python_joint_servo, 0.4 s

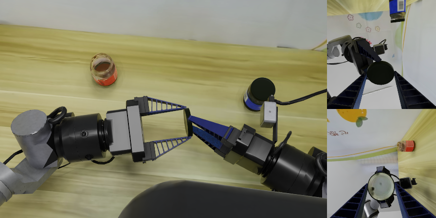R joints 1 -20 10 -96 -113 59 -100, 324 -10 173, 43 90 0, 0 0 -100, 57. L joints -11 37 -31 -87 144 51 34, 322 7 171, 26 -96 -1, 96 26 9, 57. Camera 123 22 884, 30 4 -95, 12 -99 0
right.servo_j([0.017, -0.341, 0.177, -1.672, -1.971, 1.022, -1.750])
right.gripper.move(0.057)
left.servo_j([-0.191, 0.651, -0.549, -1.512, 2.513, 0.897, 0.592])
left.gripper.move(0.057)

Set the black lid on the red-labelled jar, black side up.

right.servo_j([0.017, -0.340, 0.178, -1.668, -1.971, 1.025, -1.754])
right.gripper.move(0.078)
left.servo_j([-0.191, 0.651, -0.552, -1.518, 2.513, 0.898, 0.591])
left.gripper.move(0.042)
